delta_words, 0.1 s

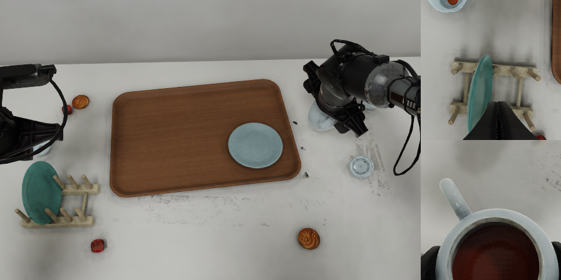R 232 589 470, 19 90 40, 53 25 -81, 72. L -299 494 312, -1 96 27, 99 -2 10, 0. Camera 672, -1 83 56, 100 2 0

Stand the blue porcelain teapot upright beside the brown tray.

R right 3 down 3 away 18 tipaway 2 cw 1 tipright 12 close 10 L right 0
